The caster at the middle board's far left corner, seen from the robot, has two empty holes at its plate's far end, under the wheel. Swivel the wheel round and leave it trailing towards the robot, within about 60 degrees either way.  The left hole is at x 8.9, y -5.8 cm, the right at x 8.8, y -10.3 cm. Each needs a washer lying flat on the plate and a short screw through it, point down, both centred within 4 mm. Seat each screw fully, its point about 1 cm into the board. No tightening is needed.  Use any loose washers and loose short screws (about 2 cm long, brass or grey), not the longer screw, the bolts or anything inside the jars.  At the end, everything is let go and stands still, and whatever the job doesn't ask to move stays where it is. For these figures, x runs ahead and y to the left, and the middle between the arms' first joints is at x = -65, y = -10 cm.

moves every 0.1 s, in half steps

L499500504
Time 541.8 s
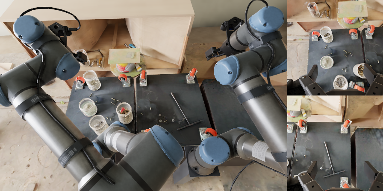C555 R581632395497589546600501506088 L413630390496588548600503502087

L496500516499500497500
L494502534495500496500
L490504556492500493500
L491510576490502492500
L492520597489502490500
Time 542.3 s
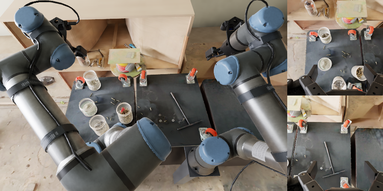C555 R581632395497589546600501506088 L412631400501590544600498502087

L500532617485502488500
L509548638483500489500
L524566654480500491500
L544588665479500492500
L566610673479500492500
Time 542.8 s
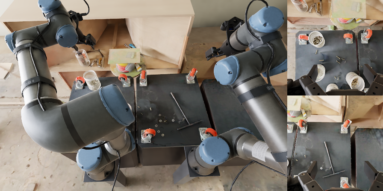C555 R581632395497589546600501506088 L416645433508595531600491502087

L589632675478500496500
L614654672479502499500
L634672662478502501500
L654688644480502501500
L666700623479500505500
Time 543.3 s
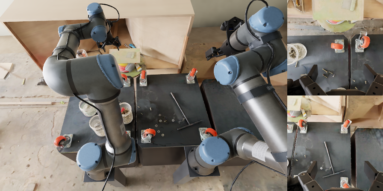C555 R581632395497589546600501506088 L444682469509599514599490503087

L673704598483500506500
L673704574484500509500
L667698549486502508500
L654684529488502509500
L634662513491502507500
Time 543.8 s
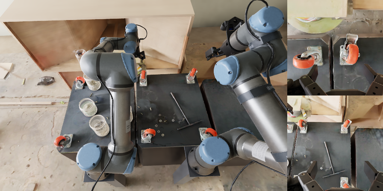C555 R581632395497589546600501506088 L481725482503600503600497503087

L612634503493500506500
L582600496494500504500
L551564495
L522528499
L506508500
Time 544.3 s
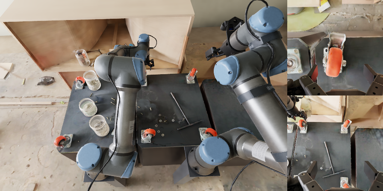C555 R581632395497589546600501506088 L495742482501600500600499503087

hold
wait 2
L502514501
L503526503
L503534503
L505534504
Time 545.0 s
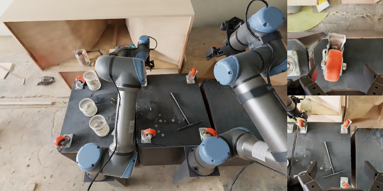C555 R581632395497589546600501506088 L496747482501600500600499503087

L505532504
L504528501
L512514509
L523506513
L521502512
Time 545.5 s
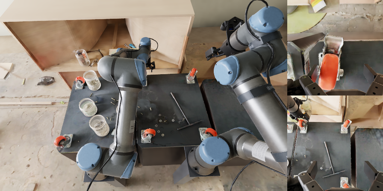C555 R581632395497589546600501506088 L498751484501600500600499503087

L523500508
L523500506
L524500505
L525502501
L526500499
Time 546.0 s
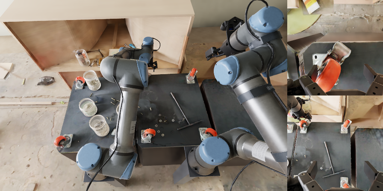C555 R581632395497589546600501506088 L503751485500600500600500503087

L523500500
L523500496
L526500493
L524500492
L523500489
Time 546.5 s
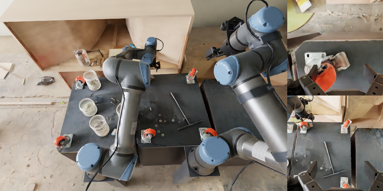C555 R581632395497589546600501506088 L508751483500600500600500503087

L522500487
L520500486
L518498485
L518496481
L517496483
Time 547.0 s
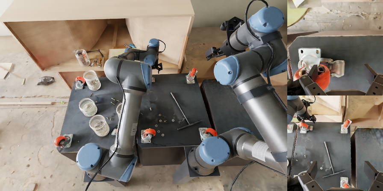C555 R581632395497589546600501506088 L512752480500600500600500503087

L513494481
L512494479
L511494481
L509494480
L506496477
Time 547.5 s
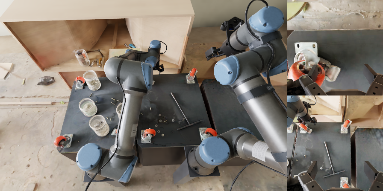C555 R581632395497589546600501506088 L514752475500600500600500503087

L506496479
L502494477
L498494476
L498494476
L497496480
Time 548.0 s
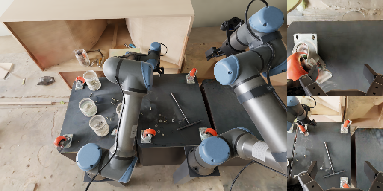C555 R581632395497589546600501506088 L514751470500600500600500503087

L493496478
L492496480
L491494484
L488494485
L485494482
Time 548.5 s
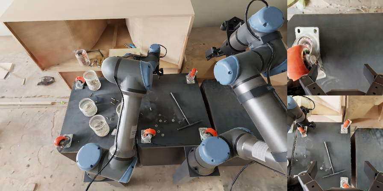C555 R581632395497589546600501506088 L513751465500600500600500503087

L490496492
L494496498
L499490504500500500483
L499482502500500500483
L499474502500500500468
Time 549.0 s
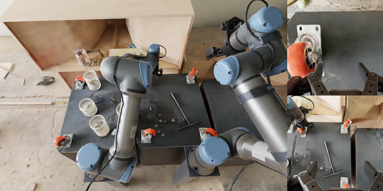C555 R581632395497589546600501506088 L512750464500600499600500503070

L499470504502500501483
L499468504502500501471
L499466504502500501485
L501464503500500500487
L501466503
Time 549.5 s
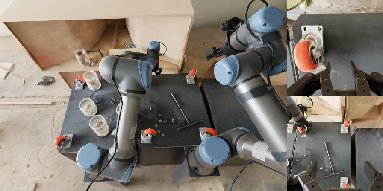C555 R581632395497589546600501506088 L511744464500600499600500503039

L501476503
L501486503
L501494503
L501494503
L502496501
L502496501
L500496500
hold
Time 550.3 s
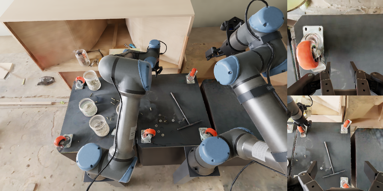C555 R581632395497589546600501506088 L512742464500600500600500503039

hold
hold
hold
L500504494
L500510477
L502518449
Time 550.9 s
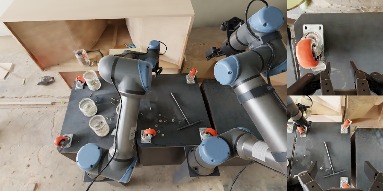C555 R581632395497589546600501506088 L511743462500600500600500503039

L504524420
L503530394
L498534373
L492536354
L488534342
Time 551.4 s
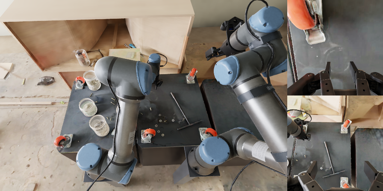C555 R581632395497589546600501506088 L511750436500600500600500503039

L484532334
L480528333
L476524340
L475518354
L476514374
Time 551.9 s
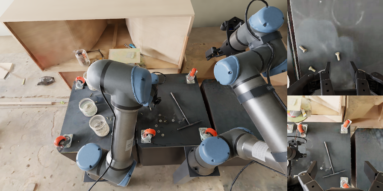C555 R581632395497589546600501506088 L505756400500600500600500503039

L481508401
L489504438
L495502473
L500502494
hold
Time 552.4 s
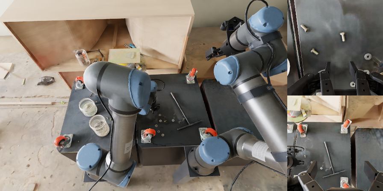C555 R581632395497589546600501506088 L503757390500600500600500503039

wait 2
L502502501500496500500
L510504502500488500500
L520506503500478500500
L530508505500468500500
L537512505500462500500
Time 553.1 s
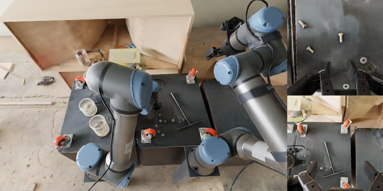C555 R581632395497589546600501506088 L507758390500600500598500518039

L543514505500456500500
L545516504500452500500
L545516504500450500500
L546518502500450500500
L542516501500456500500
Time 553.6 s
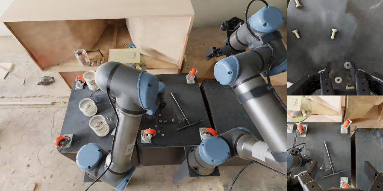C555 R581632395497589546600501506088 L517761391500600500585500553039

L538514501500462500500
L528512500500470500500
L519508501500480500500
L507504498500492500500
hold
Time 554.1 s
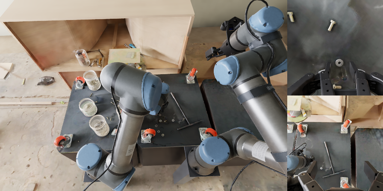C555 R581632395497589546600501506088 L522763392500600500575500567039

hold
hold
hold
L498512499
L500520500
L500518500
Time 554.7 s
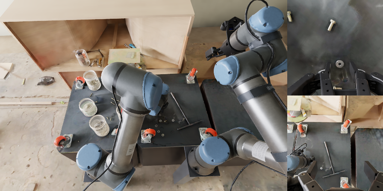C555 R581632395497589546600501506088 L522765391500600500575500566039

L500514500
L502514501
L500516500
L502512501
L501506503
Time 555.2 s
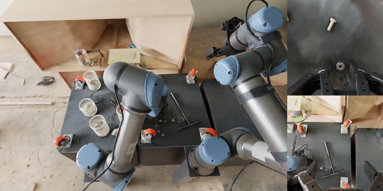C555 R581632395497589546600501506088 L522768391500600500575500566039

L499506502
hold
hold
hold
hold
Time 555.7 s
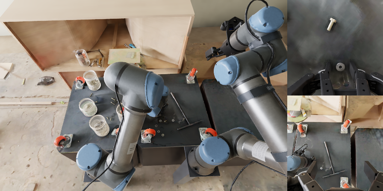C555 R581632395497589546600501506088 L522768391500600500575500566039

L499500502500500500460
L500500500500500500460
L500500500500500500461
L500500500500500500479
L500500500500500500482
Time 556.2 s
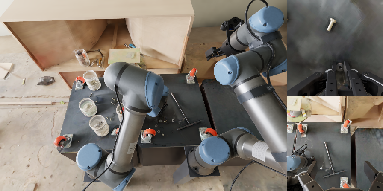C555 R581632395497589546600501506088 L522768391500600500575500566017

L500500500500500500482
L500500500500500500482
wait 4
L500494500
L500488500
L500478500
L502472501
L500470500
L500468500
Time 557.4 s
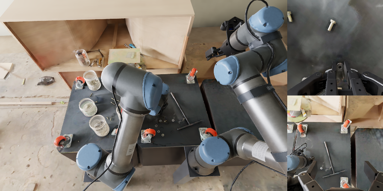C555 R581632395497589546600501506088 L522764391500600500575500566017

L500478500
L500488500
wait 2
L500498504
L503500520500506500490
L506500547500512500490
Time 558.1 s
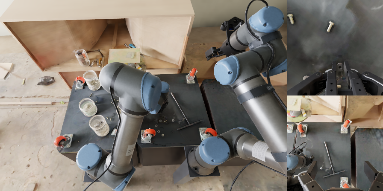C555 R581632395497589546600501506088 L522762393500600500576500565017

L509502574500522500490
L510502595500528500490
L510502612500534500490
L506502628499538502490
L500502639499542502490
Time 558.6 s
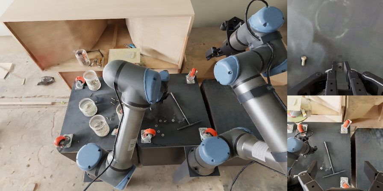C555 R581632395497589546600501506088 L524761417500600500589500545017

L493500647499544502490
L486498653500546500490
L482496653500548500490
L475496650500548500490
L468496644498548499490
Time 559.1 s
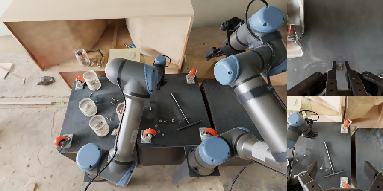C555 R581632395497589546600501506088 L521760451500600501600500509017

L460496637498546499490
L458494625500544500490
L457494612500542500490
L458494597499538502490
L461496584499532502490
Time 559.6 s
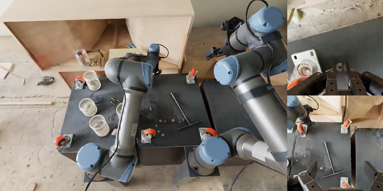C555 R581632395497589546600501506088 L512758477500600500597500477017

L467498567500526500490
L471500549500520500490
L481500529500512500490
L491502512
L497504501
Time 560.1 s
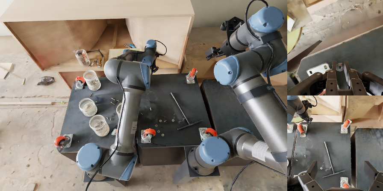C555 R581632395497589546600501506088 L507757486500600501594500466017

L500504500
hold
hold
hold
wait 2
L478500496
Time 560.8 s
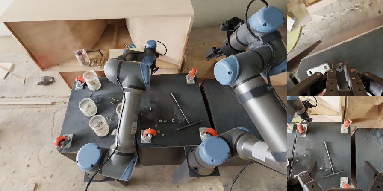C555 R581632395497589546600501506088 L507758486500600500594500466017

L435500485
L417498478
L443492486
L482494496
L500496500
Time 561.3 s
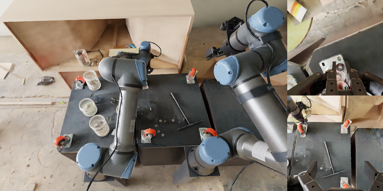C555 R581632395497589546600501506088 L497758483500600500594500466017

hold
L500496500
L500496500
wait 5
L501510503
L500520504
L500530504
L501532503
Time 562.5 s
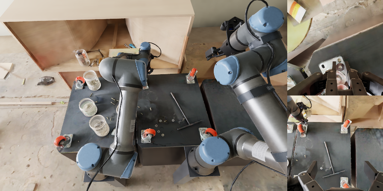C555 R581632395497589546600501506088 L497761483500600501594500466017

L501522503
L501522503
L500522500
L501524498
L501518498
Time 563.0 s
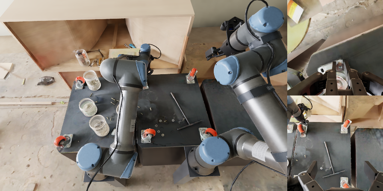C555 R581632395497589546600501506088 L497764484500600501594500466017

L501518498
L501516498
L501514498
L500510500
L500510500
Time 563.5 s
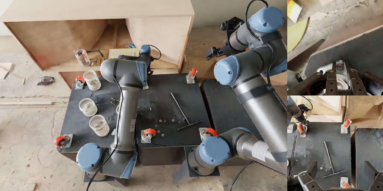C555 R581632395497589546600501506088 L497766484500600501594500466017

L501508498
L500506500
L500504500498500499514
L501504498498500499508
L500504500498500499508
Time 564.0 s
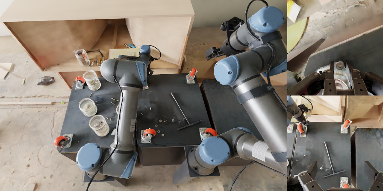C555 R581632395497589546600501506088 L497767484500600500594500466025

hold
L500496500
L500488500
L500478500500500500514
L499470502502500501514
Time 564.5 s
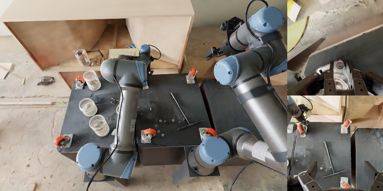C555 R581632395497589546600501506088 L497765483500600500594500466032

L499464502502500501513
L500464500
L502474501
L502486501
L502496501
